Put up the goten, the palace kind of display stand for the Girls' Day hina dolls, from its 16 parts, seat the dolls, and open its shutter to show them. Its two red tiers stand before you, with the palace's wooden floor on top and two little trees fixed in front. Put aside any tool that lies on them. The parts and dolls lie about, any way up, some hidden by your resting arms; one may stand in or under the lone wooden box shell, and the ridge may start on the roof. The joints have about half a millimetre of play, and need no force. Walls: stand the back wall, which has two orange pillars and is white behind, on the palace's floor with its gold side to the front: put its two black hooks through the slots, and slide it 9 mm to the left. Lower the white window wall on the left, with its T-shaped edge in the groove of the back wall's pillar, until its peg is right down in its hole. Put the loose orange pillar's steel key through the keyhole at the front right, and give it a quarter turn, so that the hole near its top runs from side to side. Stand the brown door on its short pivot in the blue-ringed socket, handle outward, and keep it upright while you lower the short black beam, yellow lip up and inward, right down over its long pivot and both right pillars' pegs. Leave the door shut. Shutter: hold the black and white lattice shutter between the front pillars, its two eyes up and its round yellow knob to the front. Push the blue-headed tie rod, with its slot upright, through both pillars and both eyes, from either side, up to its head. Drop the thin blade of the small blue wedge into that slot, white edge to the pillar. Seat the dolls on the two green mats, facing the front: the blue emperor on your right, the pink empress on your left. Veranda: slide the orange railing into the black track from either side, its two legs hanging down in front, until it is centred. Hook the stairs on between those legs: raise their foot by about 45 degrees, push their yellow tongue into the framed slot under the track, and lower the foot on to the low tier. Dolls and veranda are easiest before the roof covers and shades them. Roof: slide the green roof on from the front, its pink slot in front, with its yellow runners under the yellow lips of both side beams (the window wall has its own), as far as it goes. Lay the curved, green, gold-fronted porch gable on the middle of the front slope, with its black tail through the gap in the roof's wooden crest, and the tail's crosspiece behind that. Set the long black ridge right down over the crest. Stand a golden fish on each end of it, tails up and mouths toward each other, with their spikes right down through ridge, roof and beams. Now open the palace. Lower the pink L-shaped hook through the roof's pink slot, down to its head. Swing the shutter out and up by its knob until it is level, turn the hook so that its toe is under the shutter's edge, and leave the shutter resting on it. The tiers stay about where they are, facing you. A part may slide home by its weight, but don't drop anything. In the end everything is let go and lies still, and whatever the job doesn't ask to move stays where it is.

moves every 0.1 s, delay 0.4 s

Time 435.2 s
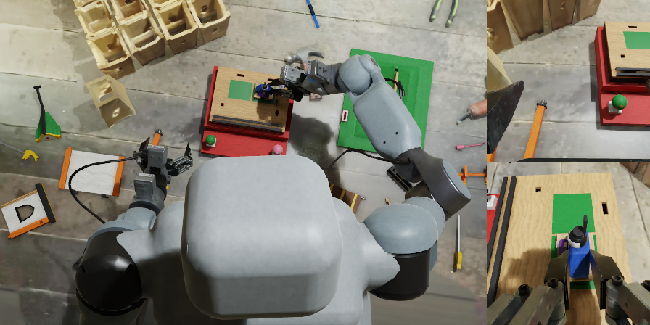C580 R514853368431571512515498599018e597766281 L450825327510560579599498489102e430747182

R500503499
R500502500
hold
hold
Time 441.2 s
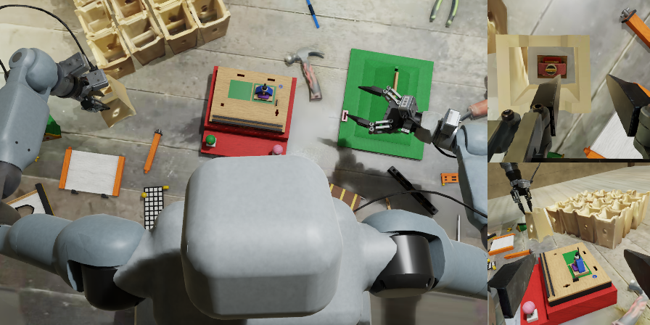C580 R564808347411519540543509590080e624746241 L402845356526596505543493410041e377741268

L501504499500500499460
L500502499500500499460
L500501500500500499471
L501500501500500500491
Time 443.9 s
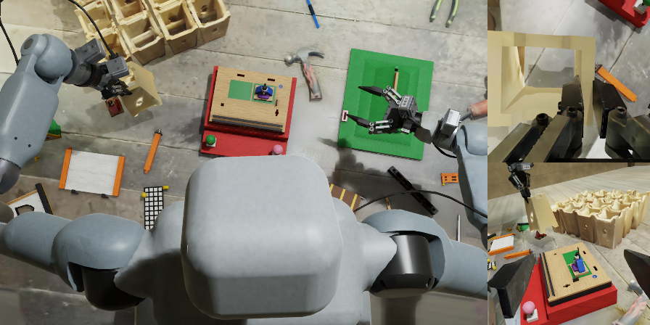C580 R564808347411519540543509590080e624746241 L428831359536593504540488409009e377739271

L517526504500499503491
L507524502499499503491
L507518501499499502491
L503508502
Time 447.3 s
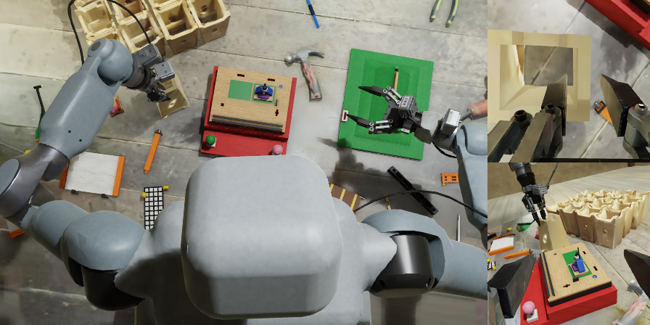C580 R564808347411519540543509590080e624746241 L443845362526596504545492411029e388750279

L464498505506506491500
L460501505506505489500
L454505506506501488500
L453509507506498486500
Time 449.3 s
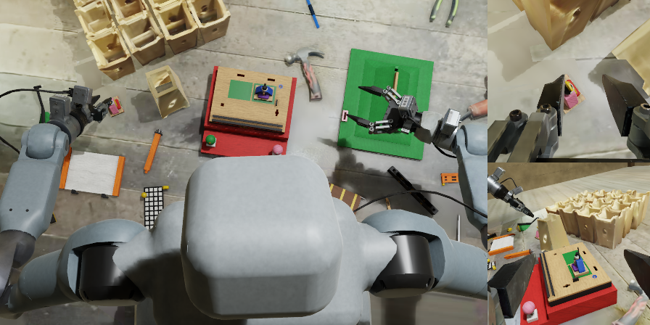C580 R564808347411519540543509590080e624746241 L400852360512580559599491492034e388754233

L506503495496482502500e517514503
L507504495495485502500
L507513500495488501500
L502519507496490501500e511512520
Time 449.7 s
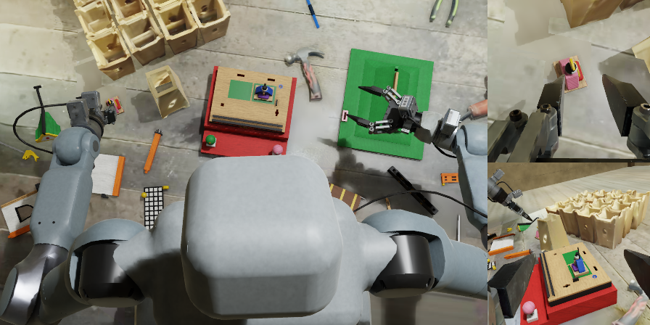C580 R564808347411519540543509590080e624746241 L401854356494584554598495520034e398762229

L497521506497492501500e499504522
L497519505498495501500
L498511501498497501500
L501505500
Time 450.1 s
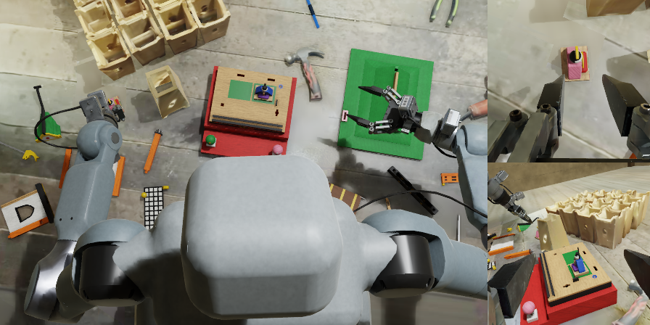C580 R564808347411519540543509590080e624746241 L402859356482587546592499538034e405768232

L502501500e496498502
L502502499e495497501
hold
hold
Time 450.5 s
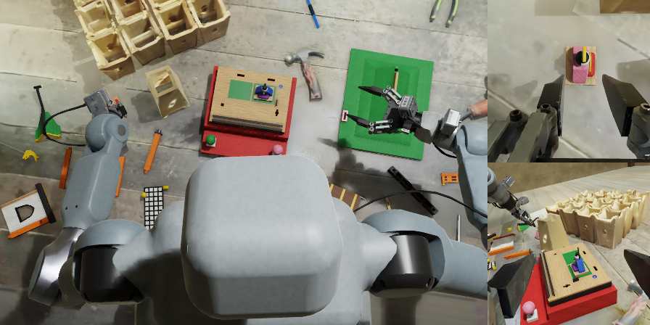C580 R564808347411519540543509590080e624746241 L401863357478587544590501543034e405770238

hold
hold
hold
hold
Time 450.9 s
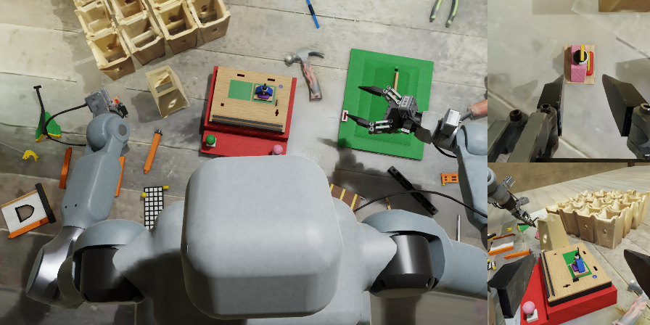C580 R564808347411519540543509590080e624746241 L401863357478587543590501543034e404769238

L499502501
L498505503500501500500
L498507503e487493508
L497505502e485491509
L497505502500502501500
L499506503
L498508502499502501500
L498506502e492495509
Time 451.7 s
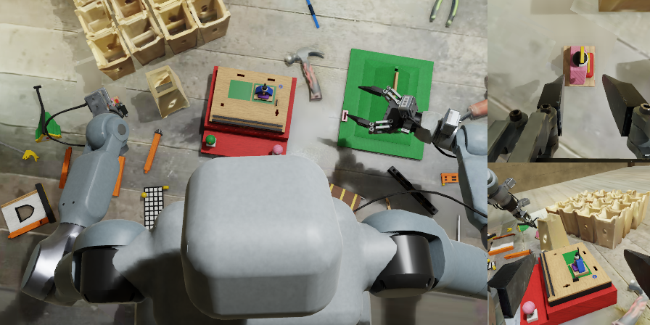C580 R564808347411519540543509590080e624746241 L400865358479587544591501542034e402768240

L499506502e491494509
L498506503
L500506503
L500506503
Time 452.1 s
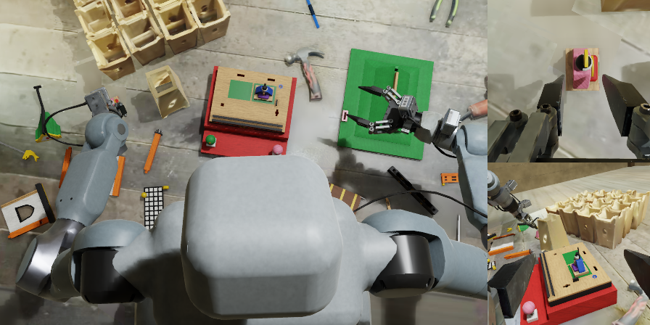C580 R564808347411519540543509590080e624746241 L400868359479587544591501540034e400767243

L500507503
L500507503e496497508
L500507503e495497509
L498506503
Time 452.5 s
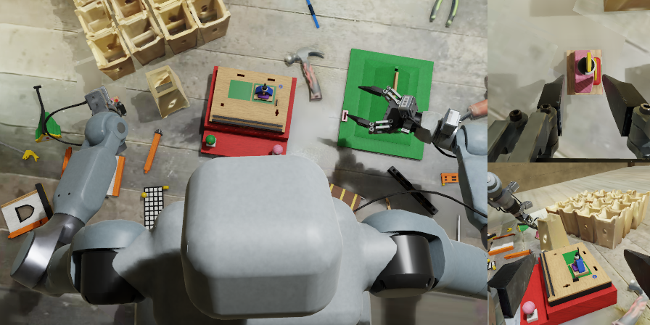C580 R564808347411519540543509590080e624746241 L398870360479587544592502540034e398766246

L499507503
L500504502500500500466
L502502501500500500466
L502501500500500500477
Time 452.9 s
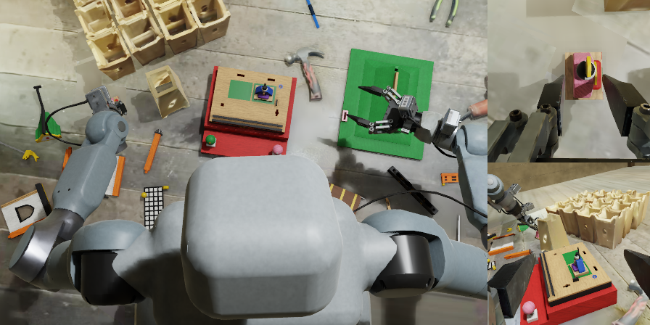C580 R564808347411519540543509590080e624746241 L398872362479587544592502540034e397765248

L502500500500500500482
L502500500500500499482
L502500500500500499482
L502500500
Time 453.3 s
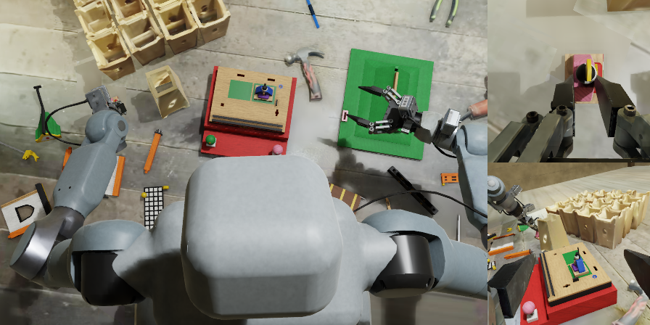C580 R564808347411519540543509590080e624746241 L398873362478587544591502540019e397765249

L502500500
L502500500
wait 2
L507492497501501500490
L512484494501502500490
L520476489501506501490
L525471487502509501490
L537472481504518501490
L544474476504526502490
L547478473502529501490e466463490
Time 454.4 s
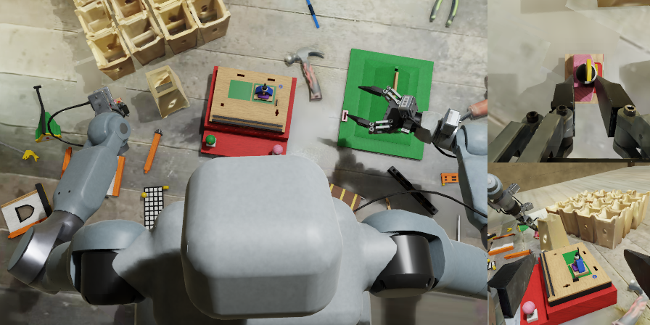C580 R564808347411519540543509590080e624746241 L402868359480587545593502537019e395763245

L547477476502530500490e467462499
L541478483502529500490
L540482485500527499490
L537483490499526499490
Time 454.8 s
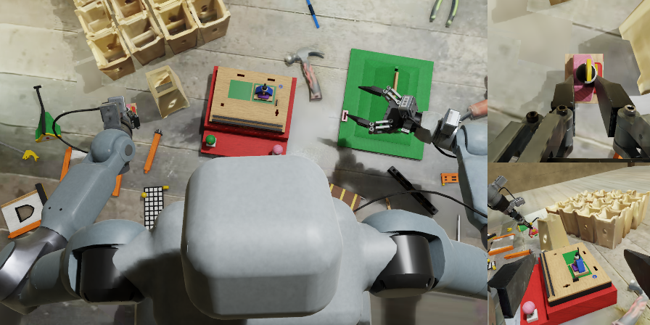C580 R564808347411519540543509590080e624746241 L418858351495585553600502506019e386753239

L535483494500526498490
L536484499500528498490
L536485503499529498490
L534486511500528498490
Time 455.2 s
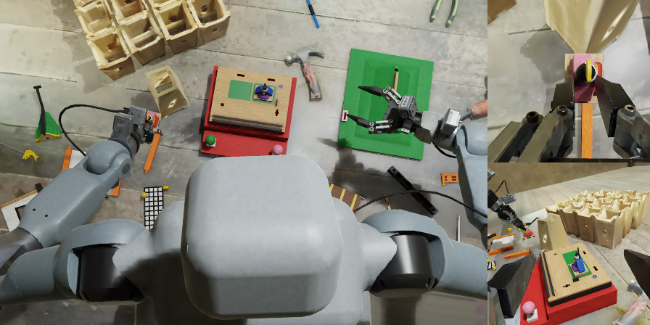C580 R564808347411519540543509590080e624746241 L434850344517584551594501467019e376742242

L532488515500528498490
L534490520500529498490
L535490527501529498490
L534491534502528500490
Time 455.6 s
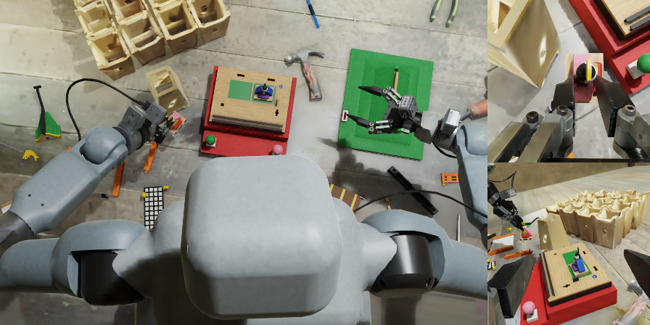C580 R564808347411519540543509590080e624746241 L450844344540584538573497431018e374739251

L534493537503528501490
L536494542504528503490
L534496546504527505490
L535498540504522506490
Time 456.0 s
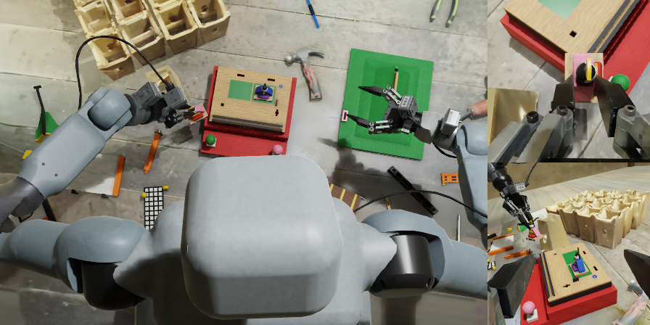C580 R564808347411519540543509590080e624746241 L466840352554582517537495407018e380743270

L533501533503517506490
L530508517502512505490
L526512510502508504490
L513523501501504503490
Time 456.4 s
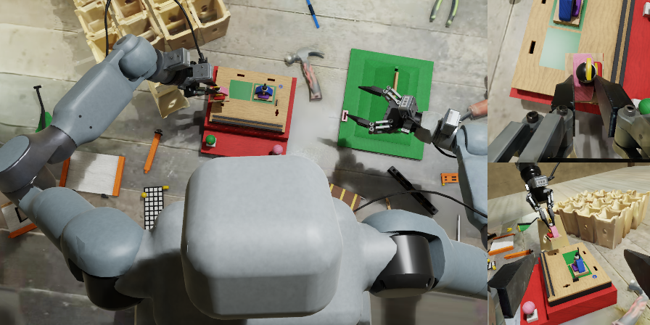C580 R564808347411519540543509590080e624746241 L483838367553585501499501400018e394747293

L507529499
L499529498
L500524498
L499512500e507507498
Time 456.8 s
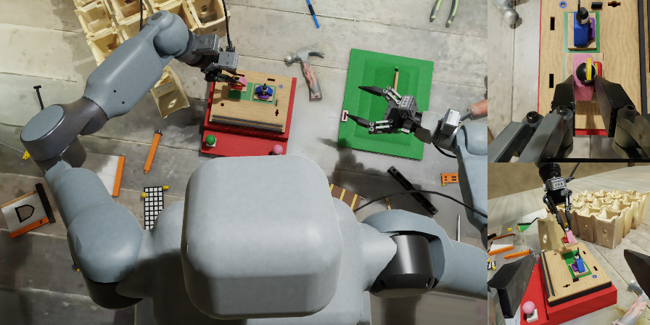C580 R564808347411519540543509590080e624746241 L494842371549587496486503401018e406748305

L499505500e503505497
hold
hold
hold
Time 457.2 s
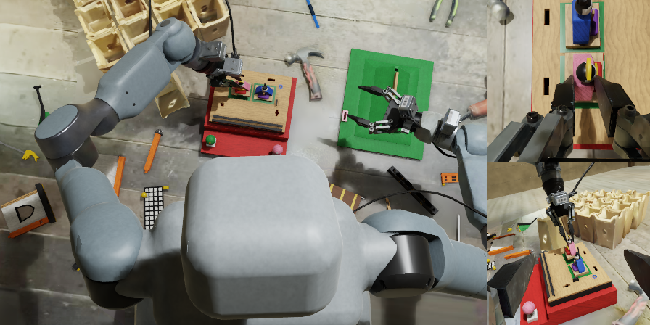C580 R564808347411519540543509590080e624746241 L495851370548588496486503401018e410751305

hold
hold
hold
L499502500
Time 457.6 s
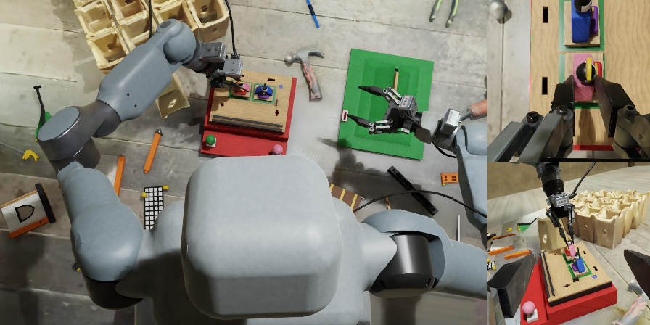C580 R564808347411519540543509590080e624746241 L495851371548587496486503401018e411752305

L499503500
L498504500499500500490
L499504501
L499504501
L499503501
L500503501
L500504500
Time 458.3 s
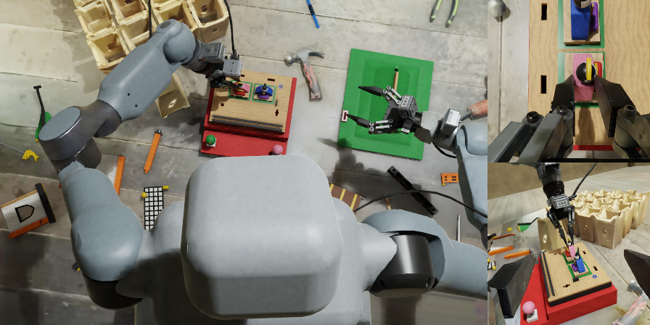C580 R564808347411519540543509590080e624746241 L494852371548587495486502401018e412752305

L500503500
L499502499
L500500500
hold
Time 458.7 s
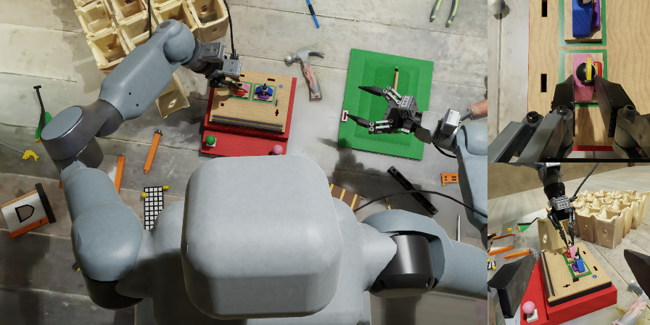C580 R564808347411519540543509590080e624746241 L494853371549587495486502401018e413752305

hold
hold
L500500500500500500514
L500500500500500500508
L500500500500500500506
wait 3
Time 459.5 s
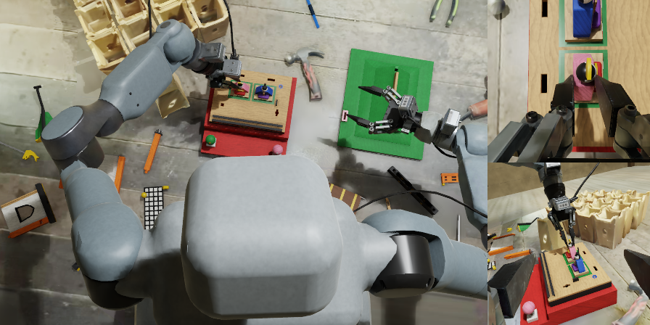C580 R564808347411519540543509590080e624746241 L494853371549587495486502401026e413752305

L496492497
L492484494
L489479491500500500514
L491477490500500499514
L499489483500500499510
L505502476
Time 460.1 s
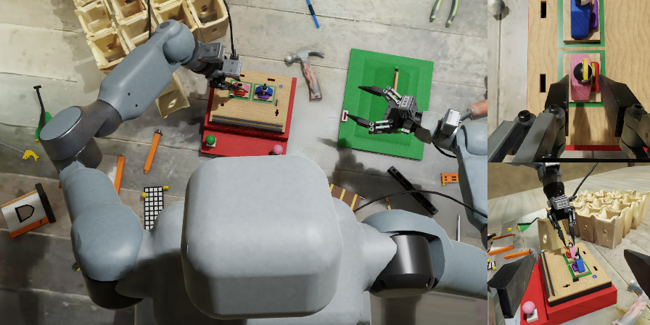C580 R564808347411519540543509590080e624746241 L492851370548587495486502401026e410751304

L509508471
L507507471
L495495472495500504500
L484484472491499508500
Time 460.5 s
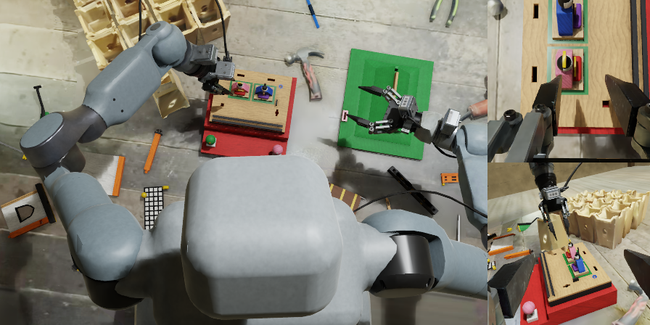C580 R564808347411519540543509590080e624746241 L491846364549587495487502401039e403750300

L474469483489498509500
L468462487488498510500
L460458493489496510500
L457456493490496510500
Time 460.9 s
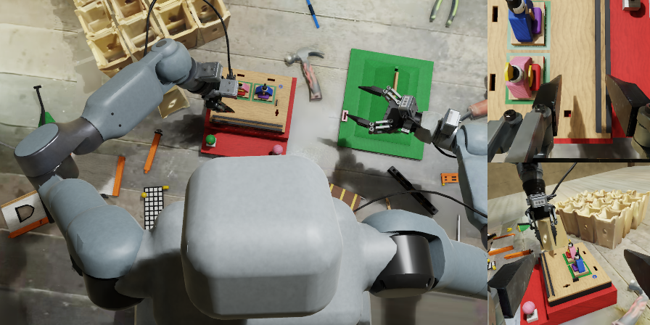C580 R564808347411519540543509590080e624746241 L489846352543589489488494401039e399749297

L453458493493494508500
L453458494497493505500
L451462495504491500500e457462469
L453464499510490496500e454461454
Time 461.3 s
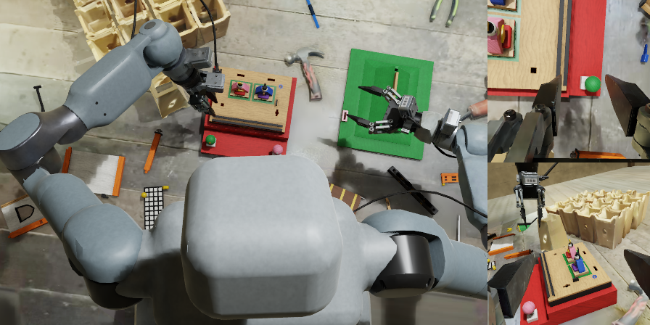C580 R564808347411519540543509590080e624746241 L473830347531592475495475403039e392739298

L456476501514489494500
L466485504516489491500
L474498507513489493500
L478507511511489495500
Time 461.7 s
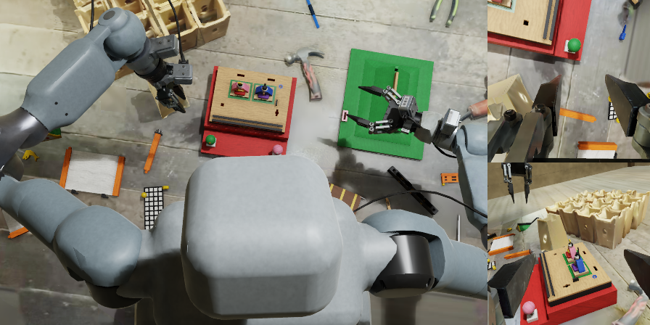C580 R564808347411519540543509590080e624746241 L454814346533593482509478403039e379727288

L485520518506489499500
L485531523502488503500
L494538525495490508500
L496542522489492512500
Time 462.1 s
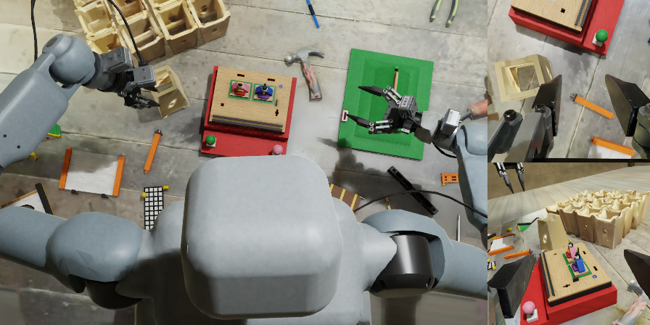C580 R564808347411519540543509590080e624746241 L443812350544590507523497403039e369720272

L505537517492495509500
L503533511496497506500
L501526504497498504500
L501520503497498502500
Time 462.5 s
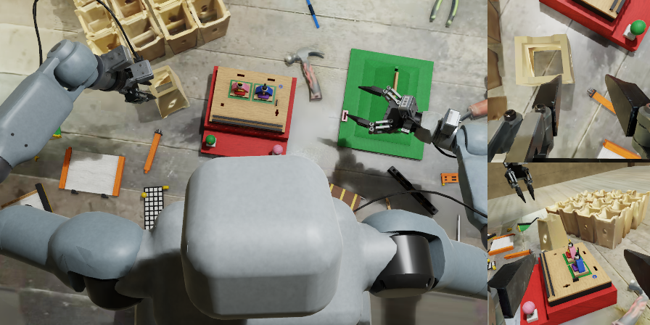C580 R564808347411519540543509590080e624746241 L440826359533594507537495407039e372726276

L499510503
L498504501
hold
hold
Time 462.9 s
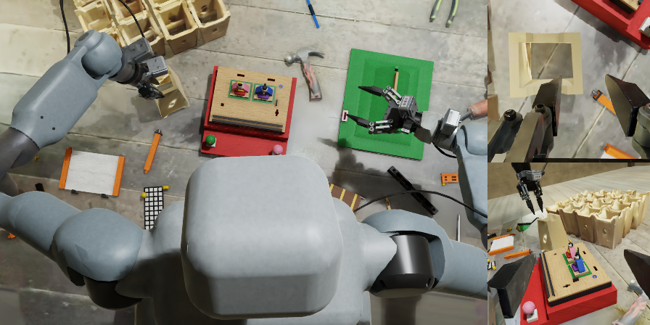C580 R564808347411519540543509590080e624746241 L442837362527596504540492409039e379733285

hold
L500503500
L500506501500501500500
L501508500
L501506499
L502506499
L502507500500501500500
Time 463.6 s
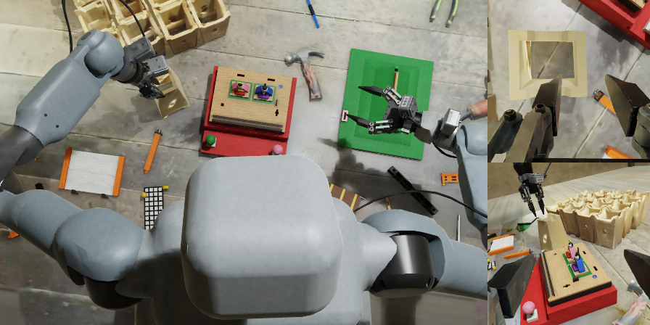C580 R564808347411519540543509590080e624746241 L441839363527596504540492409039e380734286

L502509500e502498506
L501507500e501497506
L500506500
L502506500
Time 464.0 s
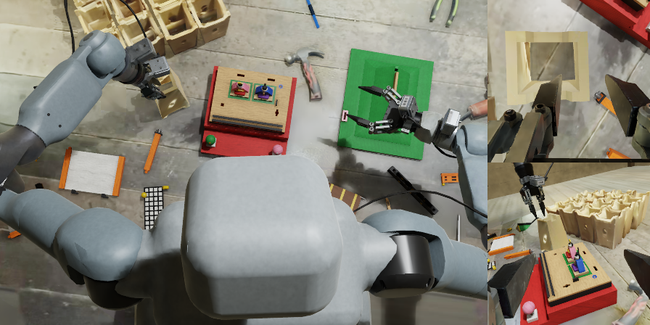C580 R564808347411519540543509590080e624746241 L442841363527596503539492408039e381734287

L503506500
L503507499
L502508500
L502508499
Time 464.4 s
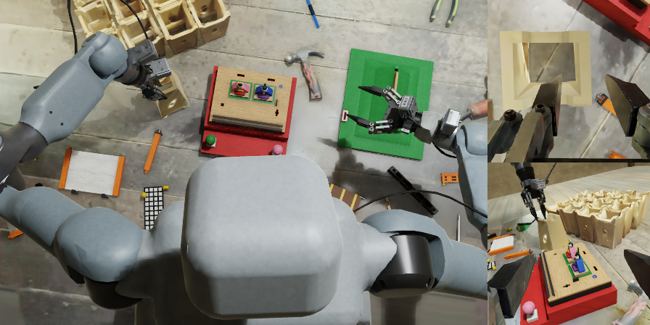C580 R564808347411519540543509590080e624746241 L442844363527596503539492408039e382735288

L502508499
L502508499e502499505
L502507499e502498506
L500504500500501500461
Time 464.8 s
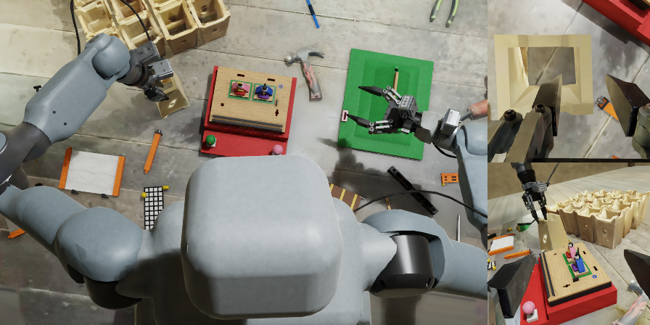C580 R564808347411519540543509590080e624746241 L443846363527596503539492408039e383736289

L501501501500501500461
L501500500500500500472
L501500500500500500491
L501500500500500500491
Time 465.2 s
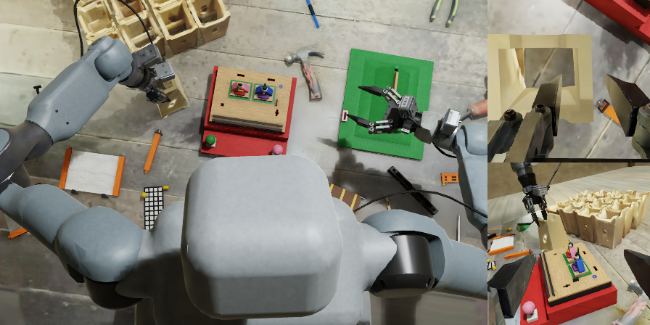C580 R564808347411519540543509590080e624746241 L444849362527596503539492408028e383736290

L501500500500500500491
hold
hold
hold
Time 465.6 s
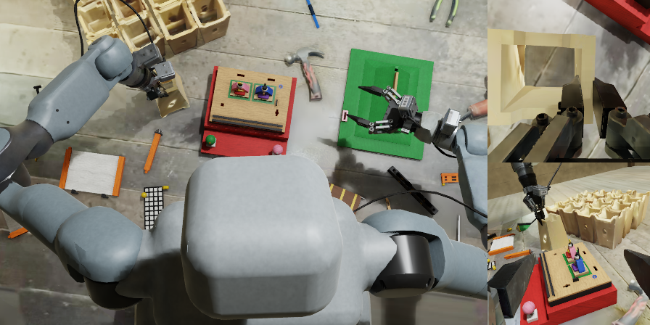C580 R564808347411519540543509590080e624746241 L444849363527596503539492408009e383735290

hold
L497491499
L494482498
L486471499501499498491
L483466499501499498491
L469468498502498498491
L462473496502497497491
L446485492501496499491
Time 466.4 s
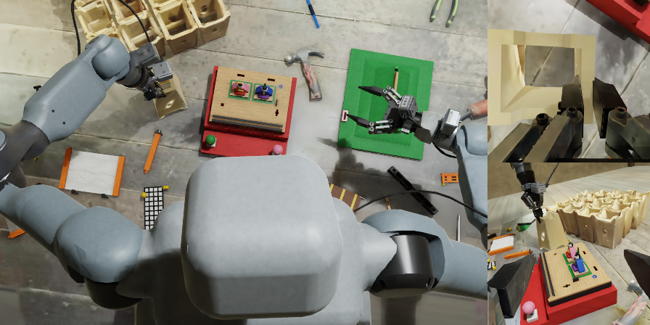C580 R564808347411519540543509590080e624746241 L440842361527596502539491409009e379731286

L441494490501495500491
L442507490500495502491
L447515492499495503491
L466524494499497502491
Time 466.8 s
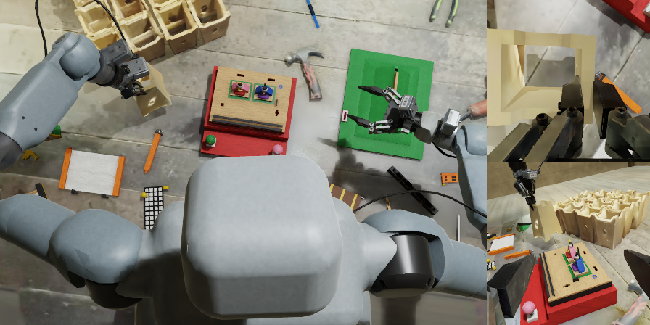C580 R564808347411519540543509590080e624746241 L426833359530595505542491410009e373725280

L476530495499498502491
L487527497
L490519498
L493509500
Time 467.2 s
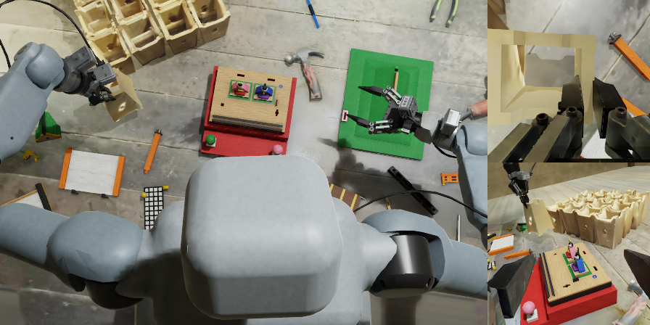C580 R564808347411519540543509590080e624746241 L406838356527596506547492412009e370722275

L496503500
hold
hold
hold
